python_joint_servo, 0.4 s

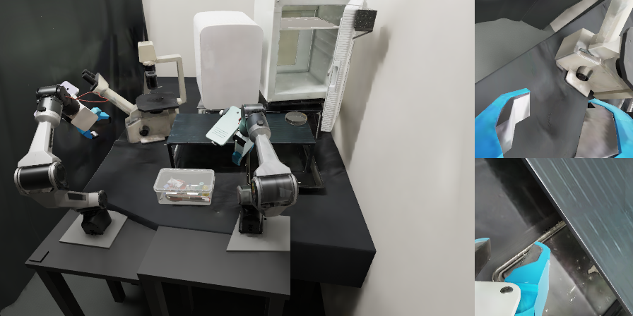R joints 14 37 -43 1 65 89, 197 -236 148, 58 11 -81, 71 -55 44, 49. L joints 12 51 -66 -1 66 90, 271 315 204, 73 5 -68, 59 -54 60, 52. Camera -714 -240 786, 81 2 -58, 3 -100 1
right.servo_j([0.243, 0.645, -0.742, 0.016, 1.129, 1.555])
right.gripper.move(0.049)
left.servo_j([0.207, 0.892, -1.150, -0.017, 1.148, 1.573])
left.gripper.move(0.052)

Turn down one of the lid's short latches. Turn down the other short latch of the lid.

finish()
